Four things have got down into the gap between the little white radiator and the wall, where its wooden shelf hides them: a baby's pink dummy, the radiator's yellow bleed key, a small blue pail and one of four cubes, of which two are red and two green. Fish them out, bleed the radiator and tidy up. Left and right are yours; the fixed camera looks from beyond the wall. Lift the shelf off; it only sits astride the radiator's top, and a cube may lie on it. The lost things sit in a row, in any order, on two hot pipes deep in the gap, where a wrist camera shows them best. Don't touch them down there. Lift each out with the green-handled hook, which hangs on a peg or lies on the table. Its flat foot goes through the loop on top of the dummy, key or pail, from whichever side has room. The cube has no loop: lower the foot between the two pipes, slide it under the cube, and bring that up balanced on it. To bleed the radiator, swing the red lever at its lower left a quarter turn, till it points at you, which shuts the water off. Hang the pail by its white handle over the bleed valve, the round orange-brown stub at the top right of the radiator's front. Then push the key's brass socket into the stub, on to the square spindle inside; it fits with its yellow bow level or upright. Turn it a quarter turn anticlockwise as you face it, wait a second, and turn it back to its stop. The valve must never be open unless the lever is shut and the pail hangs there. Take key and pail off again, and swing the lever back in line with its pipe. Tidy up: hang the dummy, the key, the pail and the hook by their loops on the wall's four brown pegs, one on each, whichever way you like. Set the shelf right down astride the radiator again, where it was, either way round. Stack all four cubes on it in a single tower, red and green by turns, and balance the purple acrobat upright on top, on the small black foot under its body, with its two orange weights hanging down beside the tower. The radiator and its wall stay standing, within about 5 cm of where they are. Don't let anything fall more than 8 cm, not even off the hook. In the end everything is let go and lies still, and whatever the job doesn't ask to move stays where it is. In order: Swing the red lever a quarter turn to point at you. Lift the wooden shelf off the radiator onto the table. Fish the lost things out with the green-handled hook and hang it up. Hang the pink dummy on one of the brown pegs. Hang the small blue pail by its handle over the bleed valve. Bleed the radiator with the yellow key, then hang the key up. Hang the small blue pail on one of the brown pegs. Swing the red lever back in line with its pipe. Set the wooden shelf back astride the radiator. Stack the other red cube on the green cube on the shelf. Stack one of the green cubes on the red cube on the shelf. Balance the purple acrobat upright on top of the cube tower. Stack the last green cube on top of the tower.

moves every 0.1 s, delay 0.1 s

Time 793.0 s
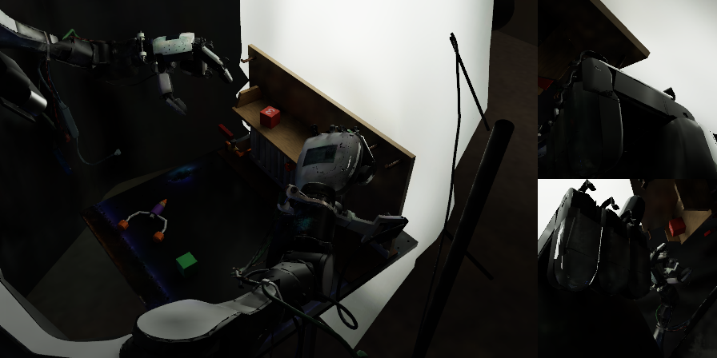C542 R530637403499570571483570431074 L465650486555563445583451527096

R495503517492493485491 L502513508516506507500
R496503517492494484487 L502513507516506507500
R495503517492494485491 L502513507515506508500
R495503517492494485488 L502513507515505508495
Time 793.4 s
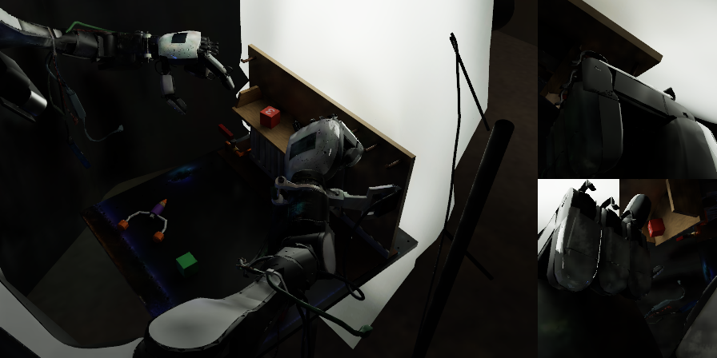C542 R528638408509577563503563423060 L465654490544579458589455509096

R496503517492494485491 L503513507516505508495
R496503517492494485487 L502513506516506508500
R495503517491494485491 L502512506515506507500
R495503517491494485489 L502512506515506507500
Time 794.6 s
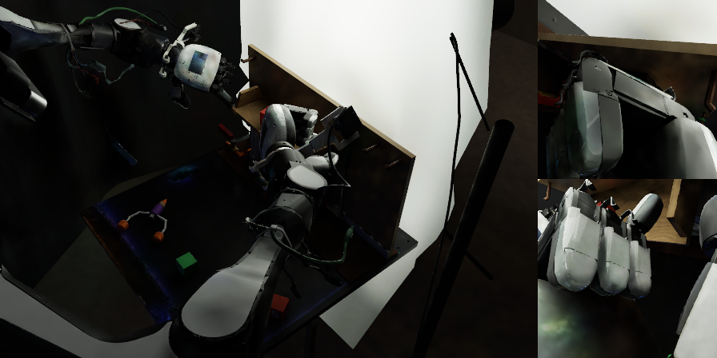C542 R524640426546578543551516415034 L465666502514598515595491470094

R496500516494495486500 L501523501508503505500
R497500512496496490500 L500530497503502504500
R498499508498498494500 L500533495
R499500504 L491523490
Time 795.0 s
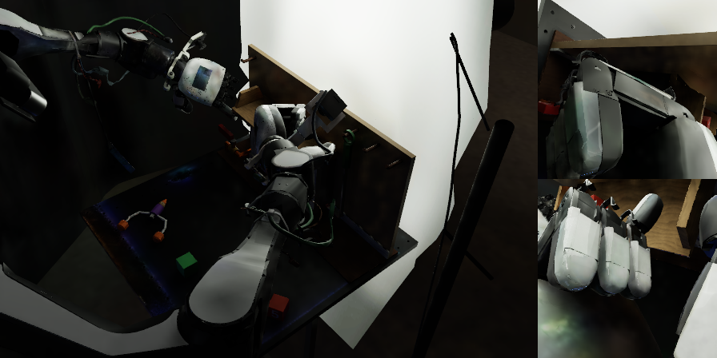C542 R523641430556573540557501418034 L466674504510596525594499466094

R500500502 L481512484
L478504479
L475501481
L480502479
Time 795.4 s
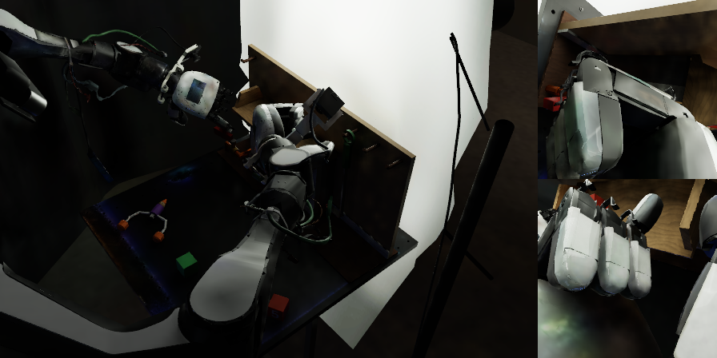C542 R522640431557572540557500418034 L462678498511596525594498466094

L485503479
L489503481
L493504486
L497504487
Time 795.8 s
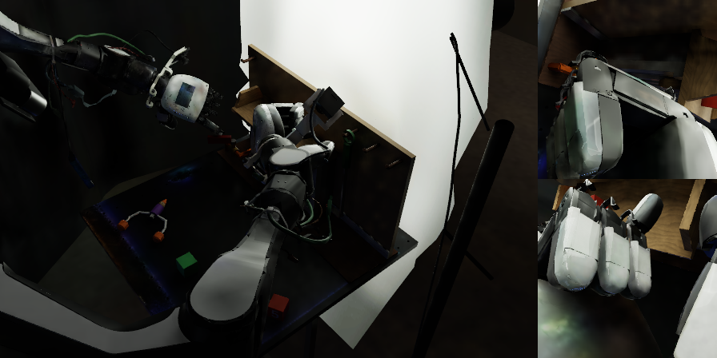C542 R522640431557572540557500418034 L457677493510596525595498467094

L500503487
L501503485500501501500
L502503484
L502504485
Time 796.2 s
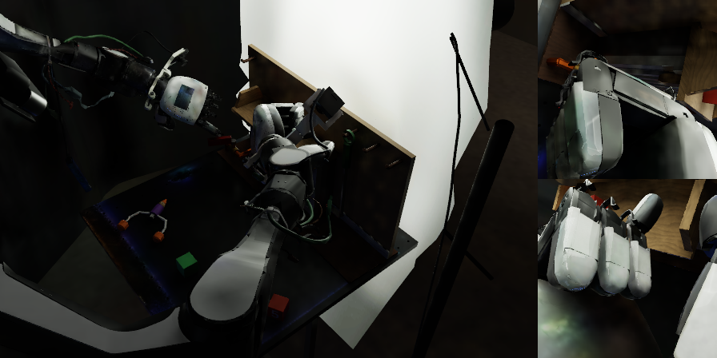C542 R522640431557572540557500418034 L457676492510596527595499469093

L502504485
L502504484
L502504484
L502504486498502500500
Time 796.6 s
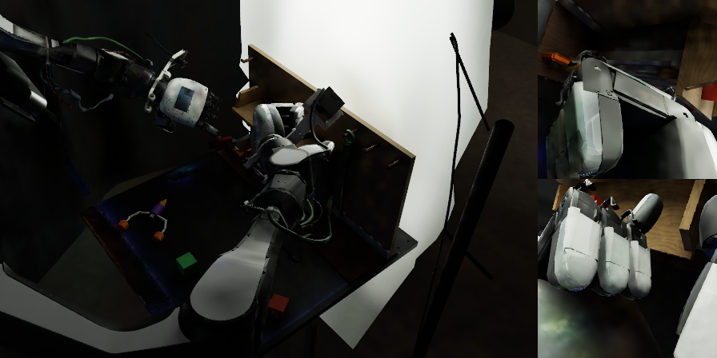C542 R522640431557572540557500418034 L457676490510596527595499469093

L502504489
L501505491
L501505491
L501504491
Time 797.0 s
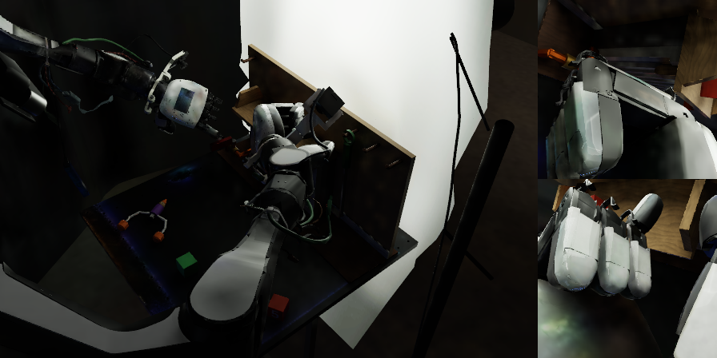C542 R522640431557572540557500418034 L458676489510596527595499469093

L501504491
L501504492
L501504494
L501503494
L500503494
L500503495
L500503495
L500503495
L500503495
L500502496
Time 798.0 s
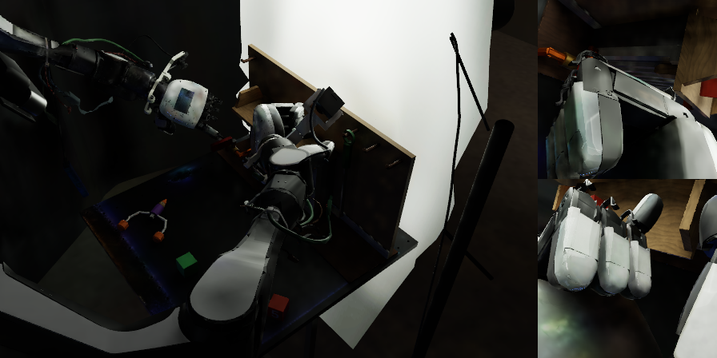C542 R522640431557572540557500418034 L458676488510596526595498469093

L500502496
L500502496
L500502495
L500502496
L500502496
L501502496
L497485502499503501500
L494467508500504500500
L504450508504507497486
L513440511506507494486
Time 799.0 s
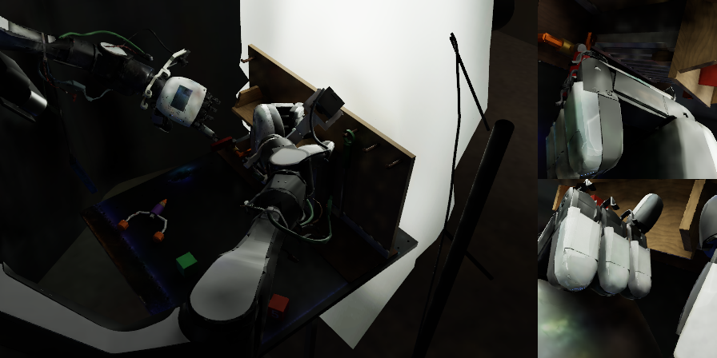C542 R522640431557572540557500418034 L457672485508597523592502462091

L518437516508506492481
L520439515507507492487
L522442513507508492479
L524444511508509491484
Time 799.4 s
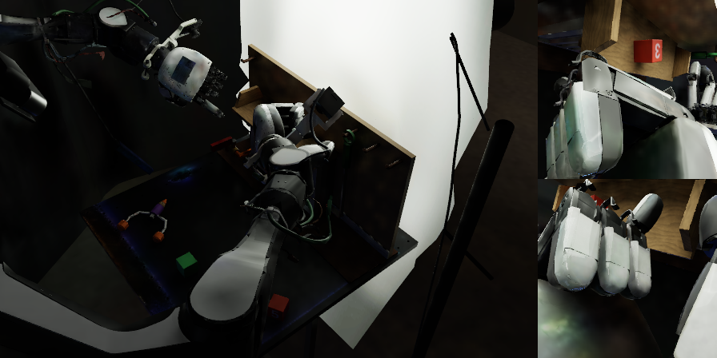C542 R522640431557572540557500418034 L464653482516595526585500447069

L529453506507511491476
L531462503507513491482
L530479503506512492482
L526491503504510494490
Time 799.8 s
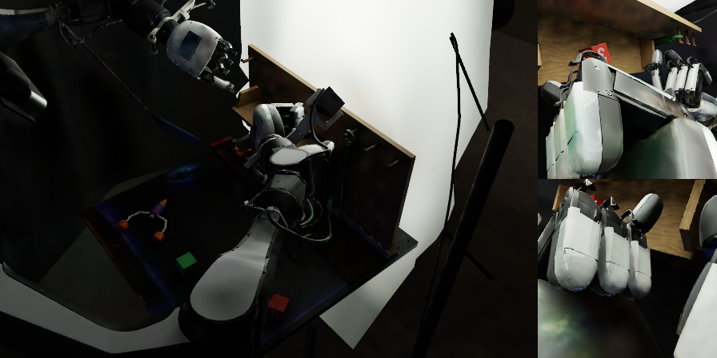C542 R522640431557572540557500418034 L475638481531590531572499431041

L519497504502507496495
L515499506501504496500
L512500508501502495500
L509501510501501496500
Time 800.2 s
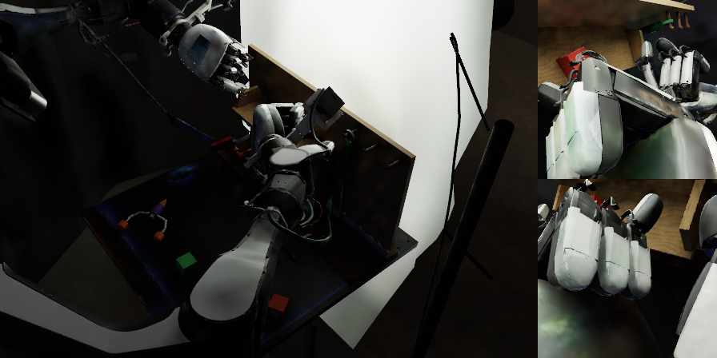C542 R522640431557572540557500418034 L482638478538587530562500421034

L506500511501500497500
L505498512501499497500
L505497512501499496500
L503496513500498496500
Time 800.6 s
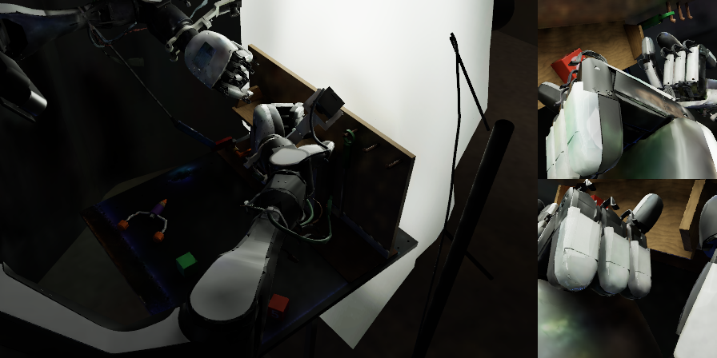C542 R522640431557572540557500418034 L485641477541586529557501418034

L503496514500497497500
L503496514501498496500
L502495514501497496500
L499495514500496497500
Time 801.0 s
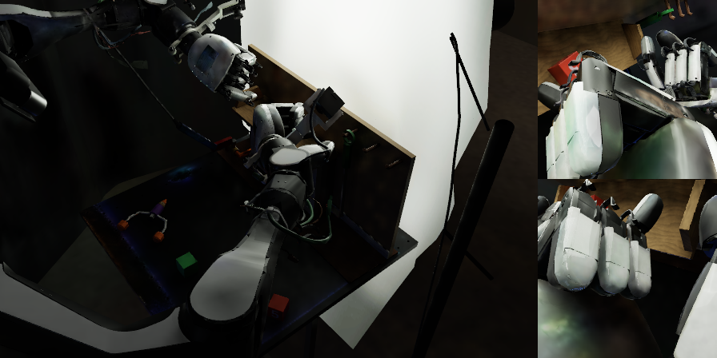C542 R522640431557572540557500418034 L487642476543585529554501416034

L498493516500496497500
L498493516499495497500
L498493516500495497500
L498493516500495497500
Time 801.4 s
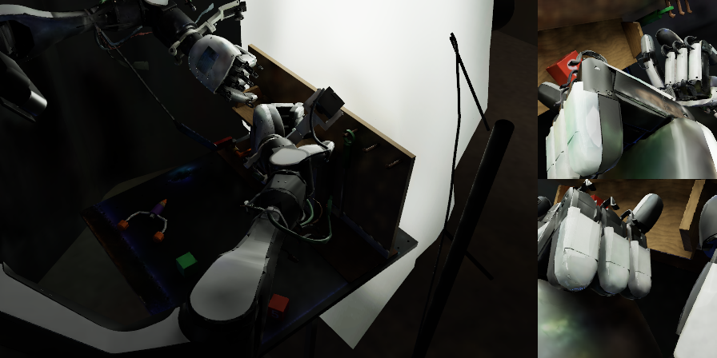C542 R522640431557572540557500418034 L487642476543586528554501416034

L498495513500497498500
L499496509
L499498505
hold
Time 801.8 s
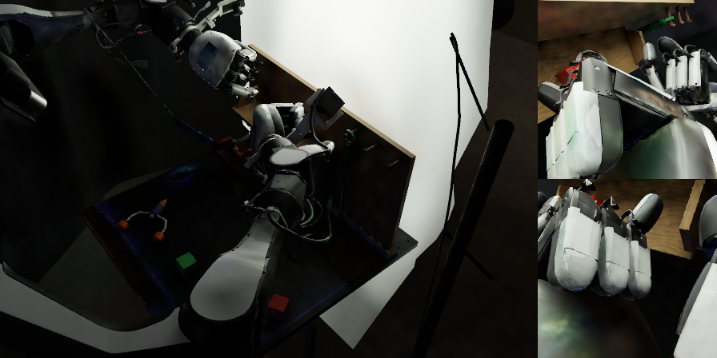C542 R522640431557572540557500418034 L488641479544585530556500417034

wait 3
R501508501 L500506504
R501515503500499500500 L500512507500499500500
R501519503 L499515507
R500514502 L499512504
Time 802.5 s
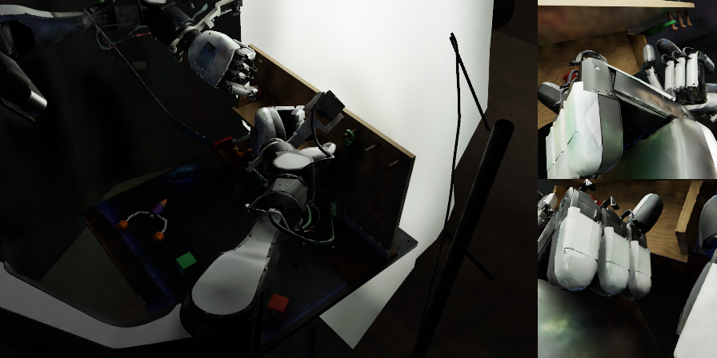C542 R523643432558571540557500418034 L487642481545584530557499418034

R499510502499499502493 L501509501499500500493
R500509503499499501493 L503508500500500500493
R501509503 L502509499500500501495
R500509502 L503509499
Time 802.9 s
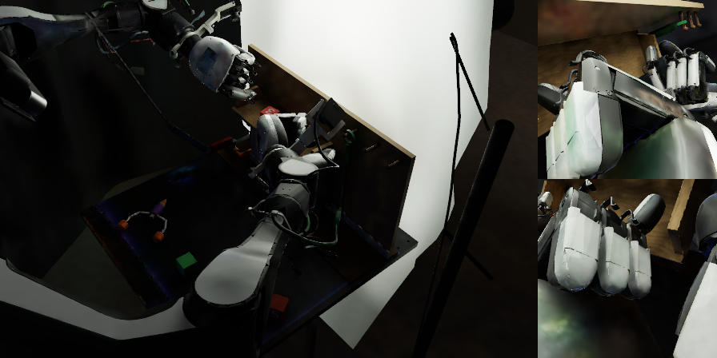C542 R524647432557572540558500418028 L487646483544584531558499419029

R500509502 L503508499
R500509502 L502508499
R500506502 L502506498
R499503501500500501474 L502504498500501500473
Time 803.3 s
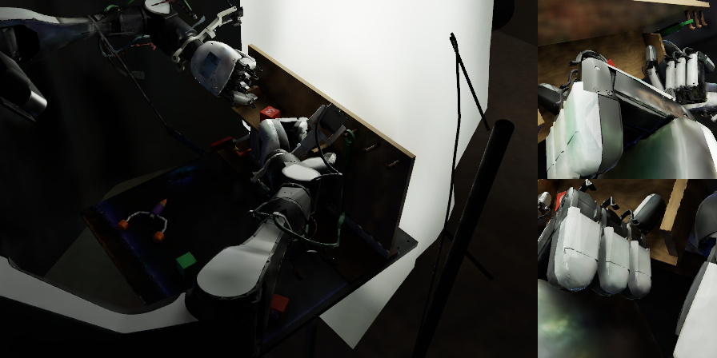C542 R525649433557572540558500418028 L487648483544584531558499419028

R498501501500500501474 L501502498500501500473
R499501501500500500486 L501501498500500500486
R500501500500500500495
R500501500500500500495
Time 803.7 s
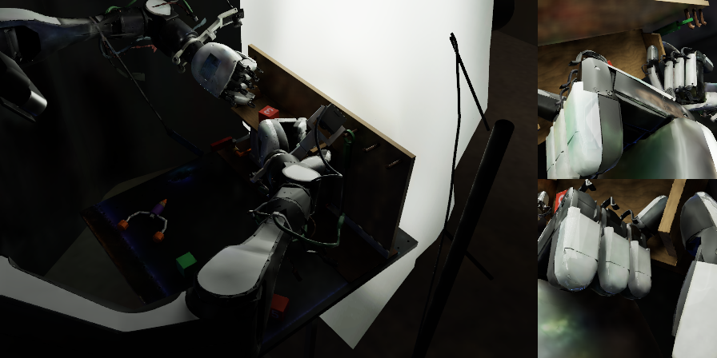C542 R524650433556572540558500419008 L488648483545584530558499418008

R500501500500500500495
hold
hold
hold
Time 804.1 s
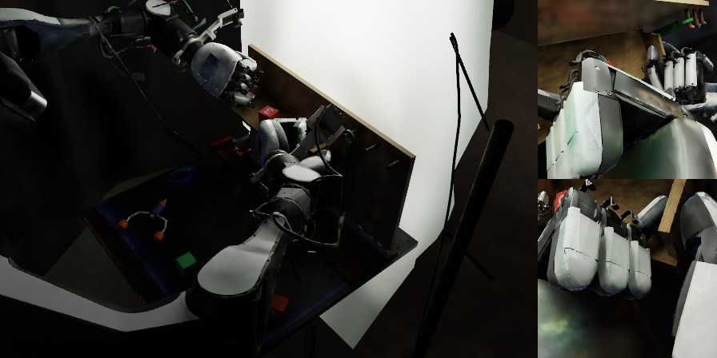C542 R524650433556572540558500419008 L488648483545584530558499418008

hold
R501487499 L499487501
R501472498500501500495 L497474502
R498466496 L495467499
R494463495503500498495 L492467498
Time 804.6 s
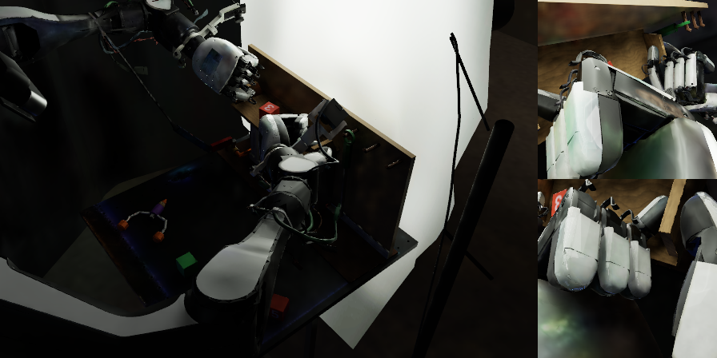C542 R524646433556574538557499418008 L488644482543585531558501419008

R483477488502501498495 L482480494499502499496
R472490483501502499495 L474491490
R469497481 L471497489499502499495
R468499481501502499495 L470500489500503499496
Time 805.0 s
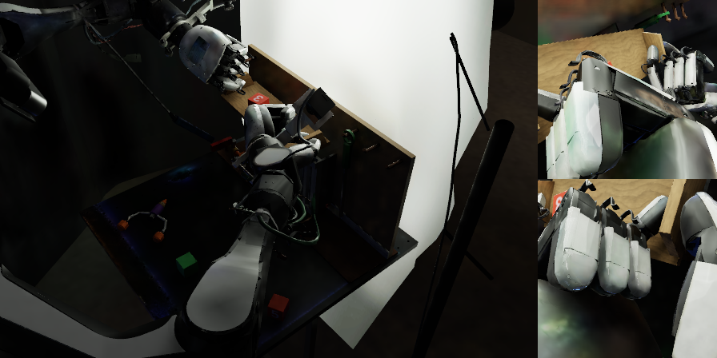C542 R517640428557573537555500416008 L482638478544585530556500417008

R467501481501503499495 L469503489500503499496
R469502482501503499495 L471505489499503499496
R471508483500504499495 L474511490499503500496
R471514483499504499495 L475516490499504500496
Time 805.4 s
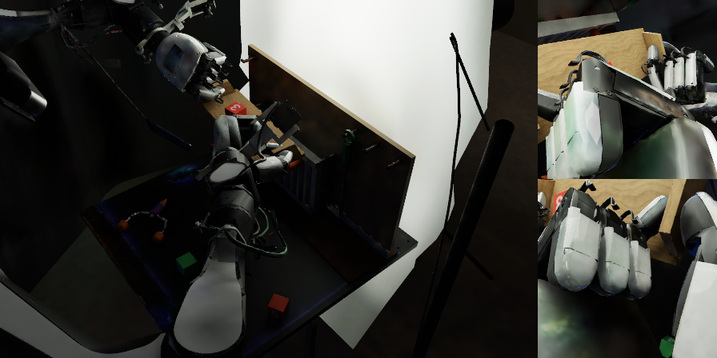C542 R505642422559573535551499414008 L472640474546584528552500415008

R471517483499505500495 L476519489499505500496
R470518485500504500495 L477521490499505500496
R471518487501503498495 L478521491499504501496
R471519488501503498495 L478522491499504501496
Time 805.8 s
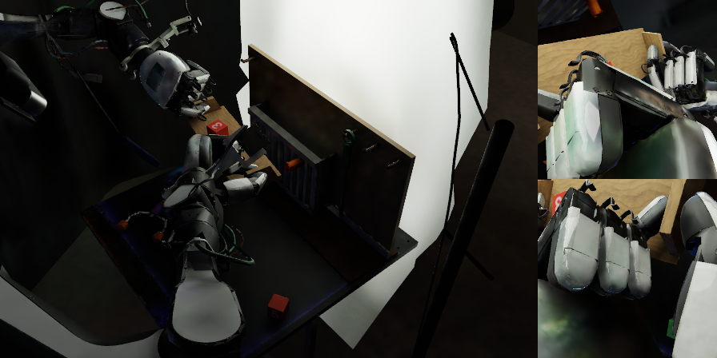C542 R495649416561574529545498411008 L465648469548584525547500411008

R479512492 L484514495
R481516493501501499495 L486518494499502501496
R482521492503501499495 L488523492499503499496
R482524492 L487526491498503501496
